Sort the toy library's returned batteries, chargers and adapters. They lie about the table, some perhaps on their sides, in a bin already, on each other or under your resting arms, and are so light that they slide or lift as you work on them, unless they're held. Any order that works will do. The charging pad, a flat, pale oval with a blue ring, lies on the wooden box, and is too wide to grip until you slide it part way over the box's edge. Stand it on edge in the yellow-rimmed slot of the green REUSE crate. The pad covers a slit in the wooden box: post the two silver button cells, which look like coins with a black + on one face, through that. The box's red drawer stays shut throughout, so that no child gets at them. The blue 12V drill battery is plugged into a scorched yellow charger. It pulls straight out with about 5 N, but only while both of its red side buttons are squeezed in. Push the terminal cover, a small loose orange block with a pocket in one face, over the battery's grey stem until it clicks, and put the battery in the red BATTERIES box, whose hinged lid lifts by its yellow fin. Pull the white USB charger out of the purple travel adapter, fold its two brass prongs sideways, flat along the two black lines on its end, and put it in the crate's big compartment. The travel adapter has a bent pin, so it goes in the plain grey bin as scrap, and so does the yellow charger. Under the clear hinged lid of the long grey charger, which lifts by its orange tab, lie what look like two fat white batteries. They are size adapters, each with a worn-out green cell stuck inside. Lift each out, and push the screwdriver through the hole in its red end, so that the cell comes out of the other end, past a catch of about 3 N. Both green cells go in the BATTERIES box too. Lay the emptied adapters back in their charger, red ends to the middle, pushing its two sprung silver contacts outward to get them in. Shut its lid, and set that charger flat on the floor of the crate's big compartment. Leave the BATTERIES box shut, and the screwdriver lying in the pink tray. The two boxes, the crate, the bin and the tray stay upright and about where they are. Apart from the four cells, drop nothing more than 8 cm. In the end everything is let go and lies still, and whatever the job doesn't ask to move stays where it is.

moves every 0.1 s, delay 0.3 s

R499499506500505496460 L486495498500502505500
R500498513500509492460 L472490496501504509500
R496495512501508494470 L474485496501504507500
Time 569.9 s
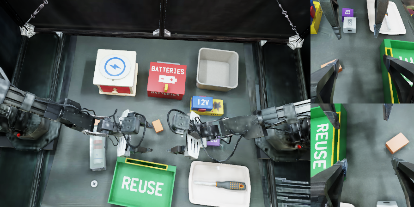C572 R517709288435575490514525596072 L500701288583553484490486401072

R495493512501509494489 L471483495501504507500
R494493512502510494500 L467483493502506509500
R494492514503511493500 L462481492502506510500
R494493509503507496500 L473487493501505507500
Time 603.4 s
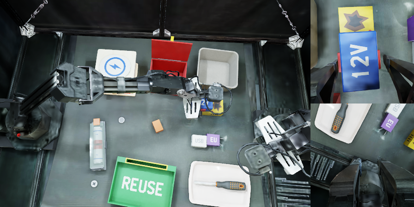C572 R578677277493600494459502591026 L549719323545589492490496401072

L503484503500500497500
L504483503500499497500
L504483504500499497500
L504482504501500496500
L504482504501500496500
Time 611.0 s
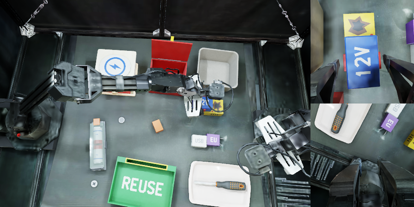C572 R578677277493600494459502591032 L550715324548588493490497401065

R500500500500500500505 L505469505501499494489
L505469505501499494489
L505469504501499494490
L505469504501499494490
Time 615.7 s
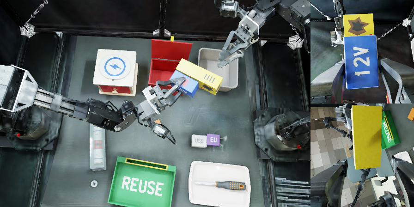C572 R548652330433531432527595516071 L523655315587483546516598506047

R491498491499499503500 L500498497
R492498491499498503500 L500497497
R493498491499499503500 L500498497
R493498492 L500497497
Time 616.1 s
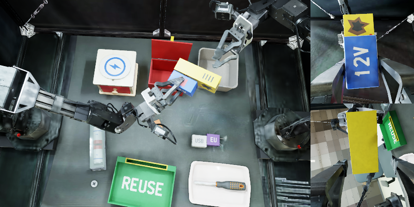C572 R546653330432525431526596510071 L522654315586480547517598510047

R494498493 L500497497
R496496494 L500497497
R498496495 L500497497
R499495496 L500498498
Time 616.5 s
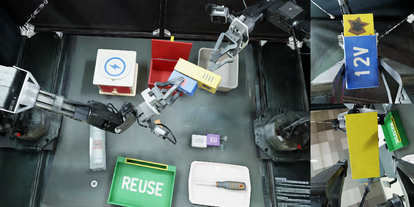C572 R543655329432523431525596508071 L522654315586480547517598510047

R499495496 L500499498
R499495496
R500495496
R500495496
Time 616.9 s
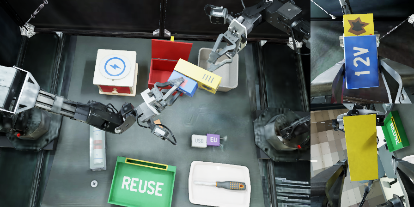C572 R542655328432523431525596508071 L522654314586479547518598511047

R499495496
R499495496
R499495496
R500495496
R500495496
R500495496
R500495496
R499495496
R500496496
R500496497
R500497498
R500496497
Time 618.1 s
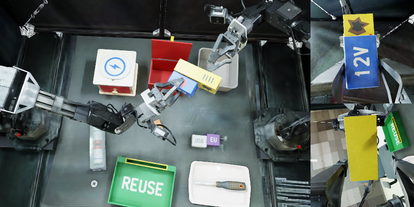C572 R542655328432523431524597508071 L522654314586479547518598511047

R500496498
R500496497
R500497498
R500497498
R500497498
R500497498
R496496493
R491495488501499502500
R488497486
R488498485
R493498490
R494498492
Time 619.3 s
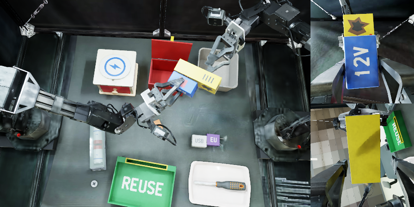C572 R540654326432522430523597508071 L522654314586479547518598511047

R494499493
R494500492
R496499494
R497498494
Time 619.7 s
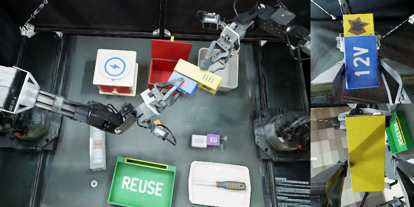C572 R537655323432522430523597508071 L522654314586479547518598511047

R496498494
R495498493
R495498493
R497497495
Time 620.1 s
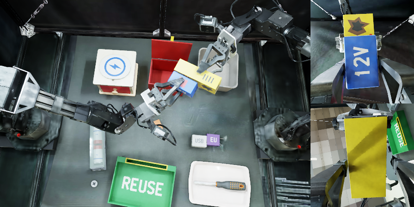C572 R535656321432522430523597508071 L522654314586479547518598511047

R499497497
R500498498
R501497499
R501497499
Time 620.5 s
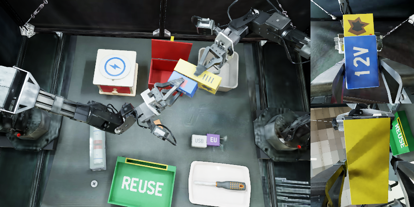C572 R533656319432522430523597509071 L522654314586479547518598511047

R501497499
R501497499
R501497499
R501497498
R501497499
R500498499
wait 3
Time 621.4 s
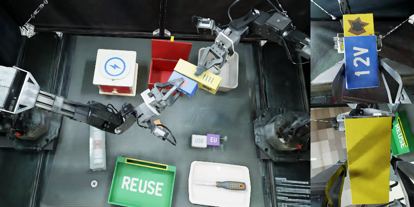C572 R533656319432522430522597509071 L522654314586479547518598511047

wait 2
R500499500500500501474
R500499500500500500474
R500500500500500500484
R500500500500500500488
R500500500500500500488
R501500500500500500488
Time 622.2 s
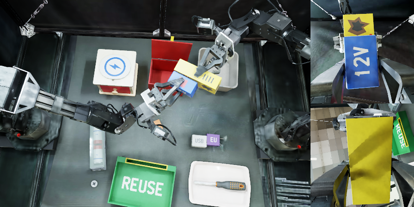C572 R533656319432522430522597509058 L522654314586479547518598511047

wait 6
R501500504 L500501496
R502499508501502500490 L500501491500501500490
R503498510 L500502488500502500490
R505498514501503500490 L500503485
R506498517501503500490 L500503481500503500490
R506497519501504500490 L500504479500504501490
R506497521501504500490 L500503478500504500490
R507497523501505501490 L500503476500505500490
R508497526501505501490 L500504474500505501490
R508497528502506501490 L500505472501505501490
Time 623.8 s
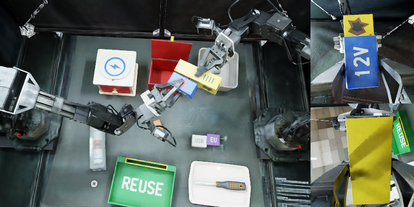C572 R533655319432522429522597509058 L522654313586479547519598511047

R507497527502506501490 L500506472500505501490
R508497527502506501490 L500505473500505501490
R504498519501505501490 L502503477501505501490
R500498508 L501503488501503501490
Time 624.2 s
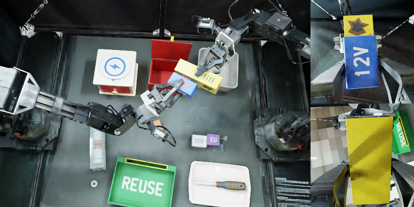C572 R533655319433522429522597509058 L522653313586478547519598511047

R498498504 L500504500
R498497504 L500504503
R498497504 L500504503
R498497504 L499504503
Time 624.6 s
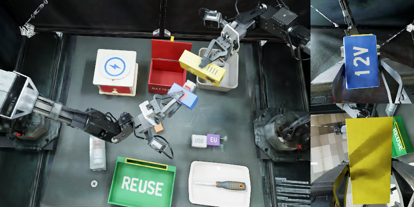C572 R536655325429522434523597508058 L522654305588478541519598510047

R498498504 L499504503
R498498504 L499504504
R498498503 L500503503
R498498503 L500503503
R498498503 L500503504
R498499502 L500504504
R499499502 L500503504
L499504503
L500503503
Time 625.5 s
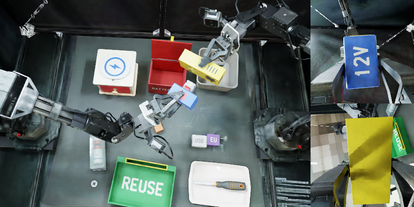C572 R536655325429522434522597509058 L522654305588478541519598510047

L500503504
L500503503
L500503503
L500504504
L500503502
L500503502
L500504503
L500503502
R506502501507501499490 L500503502
R513504503513502498490 L500503503
R520503504519503498490 L500503502
R524503503522504498490 L500503503
R525506503522504497490 L500503502
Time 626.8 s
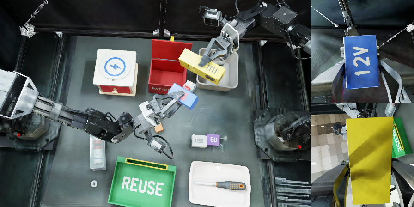C572 R536655327428525435523597512058 L522654305588478541519598510047

R525508502522503497490 L500503503
R525510505522503497490 L500503502
R525511506522503496490 L500503502
R525513507522503495490 L500503502
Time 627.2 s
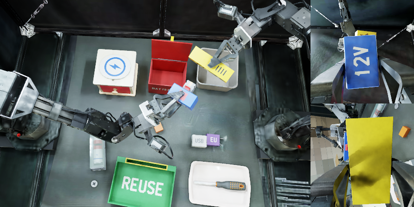C572 R543655329427540445526591532058 L522654305588478541519598510047

R524515507522502495490 L500503502
R523518509522501494490 L500503502
R522519510522500494490 L500503503
R522522512521499493490 L500503503
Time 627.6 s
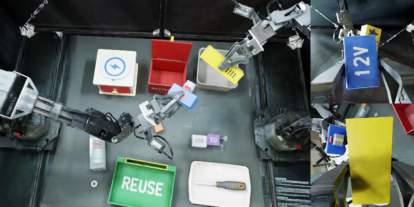C572 R551657332428556460530578554058 L522654305588478541519598510047

R521525513521499492490 L500504503
R520530517520497490490 L500504503
R518533518519496489490 L500503503
R514537519516494487490 L500503503
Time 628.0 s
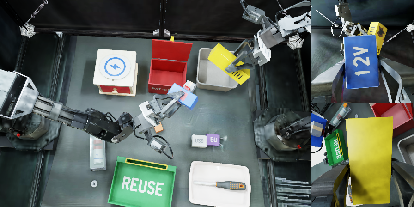C572 R560663336433571478535556575058 L522654305588478541519598510047

R511540519514492486490 L500504503
R507533513509494489490 L500504503
R504534513506493489490 L500503502
R503538516506492487490 L500503503
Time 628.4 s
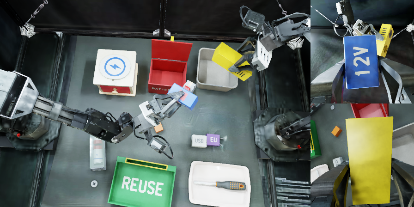C572 R566671344443582492536533587058 L522654305588478541519598510047

R502535513505493488490 L500503502
R502535515506492488490 L500503502
R502538517506491487490 L500504502
R502533515505492488490 L500503503
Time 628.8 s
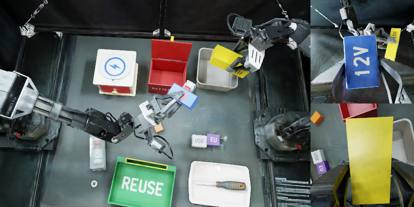C572 R567681350455589495531521593058 L522654305588478541519598510047

R502533515506492489490 L500503502
R500534517507491489490 L500503502
R500532515506492490490 L500503503
R500535510505494493490 L500503502
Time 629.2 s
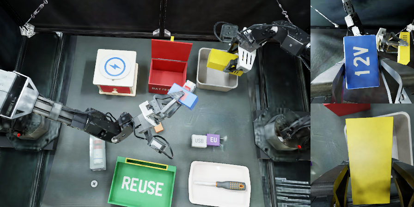C572 R568692355468595496525512596058 L522654305588478541519598510047

R500538508504496495490 L500503502
R501531503502498496490 L500503502
R502533498501498497490 L500503502
R502534496 L500503502
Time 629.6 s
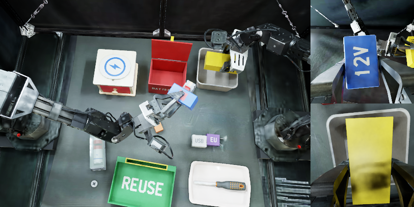C572 R568702361477597499518505598058 L522654305588478541519598510047

R503531496 L500503502
R502527495 L500503502
R502524495 L500501502
R503523495
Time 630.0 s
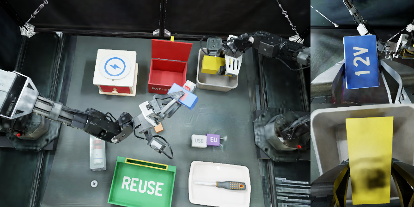C572 R567711362479598501517503598058 L522654305588478541519598510047

R502519495 L500502501
R502514495
R503512494
R503512494
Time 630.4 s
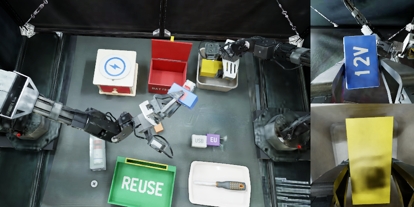C572 R567719362479598501517503598058 L522655305588479542518598510047

R503513494
R503513494
R502513495
R502509495
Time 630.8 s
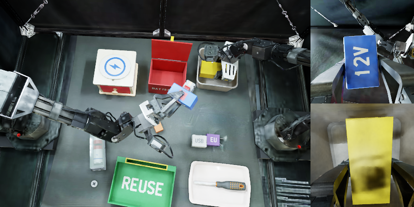C572 R567722362479598501517503598058 L522655305588479542518598510047

R503507494
R503505493
R503505494
R503505494
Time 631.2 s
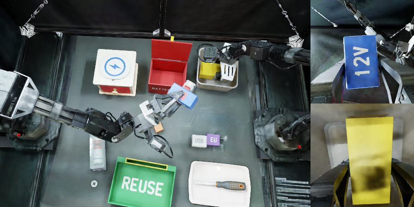C572 R567725362479598501517503598058 L522655305588479542518598510047

R503504494
R503504494
R503504494
R503504494
R503504494
R503504494
R503504494
R502502496
R501501498
R501501498
R501501498
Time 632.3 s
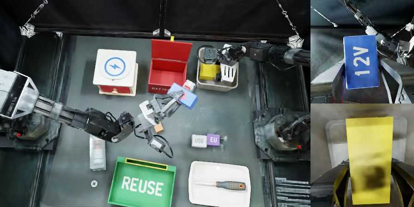C572 R567726361479598501517503599058 L522655305588479542518598511047

R501501498
R501501498
R501501498
R501501497
R501500498
hold
R500500499500500500514 L487502507500499501490
R500500498500500500510 L473504513500497502490
R500500499500500500506 L472499514500497501490
L468495517499496500490
R500498501 L464495519499496500490
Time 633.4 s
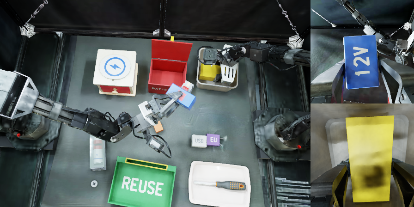C572 R568726361480598500516503599063 L520657306589481542516598511047

R499498501 L461498521500495500490
L471497516500496500490
R500498501 L471499516500496500490
R499498502 L467501516500496501490
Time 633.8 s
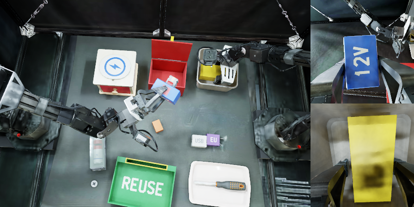C572 R568726360480598500516503599067 L509659311588483545512598512047

L461501520500495501490
L471499516499496500490
R500489501 L471501516499496501490
R500480501 L467503517500496502490
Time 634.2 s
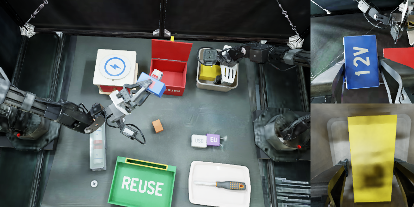C572 R568726360480598500516503599067 L498660317586485549509599514047

R499472503 L462503520500496502490
R498476504 L472502516500496501490
R497474506 L472503515500496501490
R497471506 L468505515500496502490
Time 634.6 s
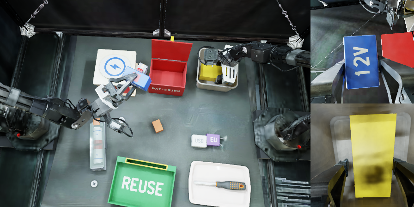C572 R569724359481598499516504599067 L488661322584487553507599514047

R497467506 L462505519500496502490
R497473506 L472505515500497502490
R496470505 L473506515500497503490
R495466503502500502500 L470508515500497503490
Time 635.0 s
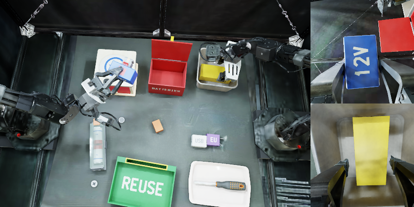C572 R569716359481598499516504599067 L477662328582488556504599514047

R494463502 L467507516501496503490
R485465494503496502500 L479506510501497503490
R478468487504493502500 L492504504
R472468482505491503500 L499504501
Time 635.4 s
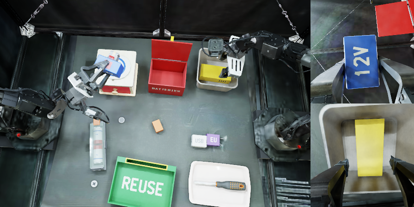C572 R569709359481598499516504599067 L468663332580489559502599515047

R470477479504492502500 L501504500
R468485477504492500500 L500504501
R466491475503492499500 L501504501
R475493483502494500500 L500503501
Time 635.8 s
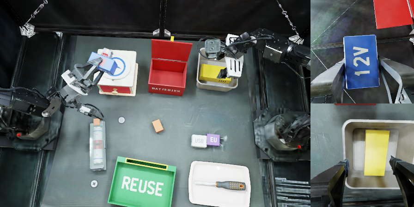C572 R562698353480598500508501600067 L463664335579490561501599515047

R475497483501494499500 L500503501
R473498482501495498500 L500504501
R468500476501493497500 L500503501
R474499482501494498500 L501504501
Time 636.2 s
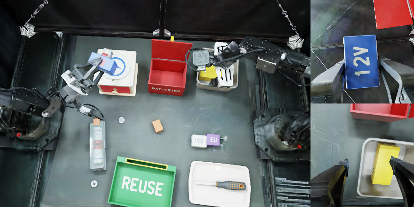C572 R552696345482598501498499600067 L463664335579490561500599516047

R475499482501495498500 L501504501
R471499481501495498500 L500504501
R467499475501492498500 L500504501
R474498481500494499500 L500504501
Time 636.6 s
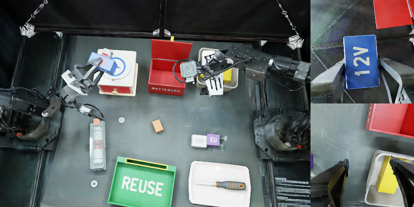C572 R543697337485599500491499600067 L463664335579490561500599516047

R474498482500495499500 L500504501
R471499480501495498500 L501503501
R467499475501493498500 L500504501
R474498480501494499500 L500503501
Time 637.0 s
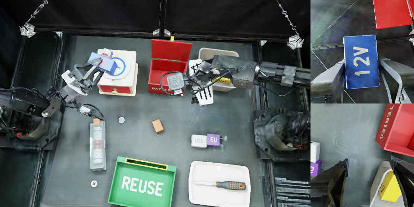C572 R534697329489599499483499599067 L463664335579490561500599516047

R474499481500495499500 L500503501
R471501480501495498500 L501503501
R466502474501493498500 L500503501
R474500480501495499500 L501503501
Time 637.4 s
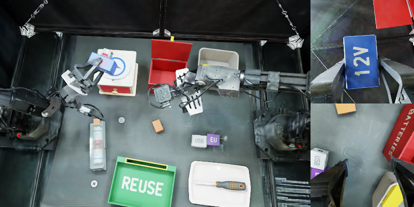C572 R526698322492600498476500597067 L463664335579490561500599516047

R477507483501497498500 L501503501
R478515486501498496500 L500503501
R478518485501497496500 L500503501
R480515486501497497500 L500503501
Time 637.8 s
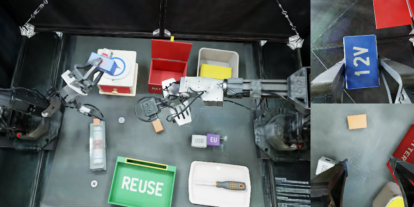C572 R516701314497600498468501595067 L463664335579490561500599516047

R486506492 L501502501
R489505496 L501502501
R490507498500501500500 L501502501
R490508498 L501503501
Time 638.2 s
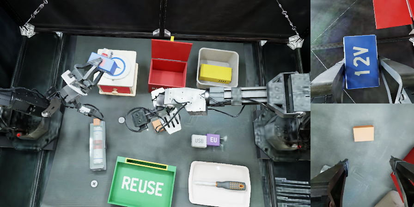C572 R510708309503600499465502594067 L463664335579490561500599516047

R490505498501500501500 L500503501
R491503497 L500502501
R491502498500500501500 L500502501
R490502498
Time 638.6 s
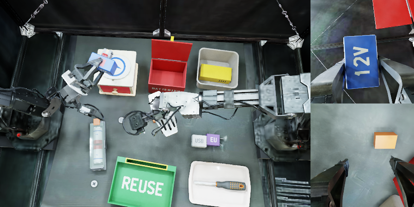C572 R509712308506600499465503594067 L463664335579490561500599516047

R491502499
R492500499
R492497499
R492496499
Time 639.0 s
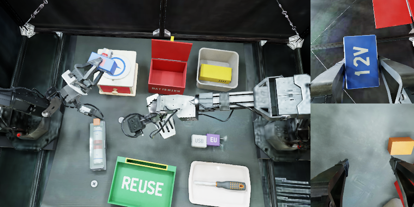C572 R508714307507600499465503594067 L463664335579491561500599516047

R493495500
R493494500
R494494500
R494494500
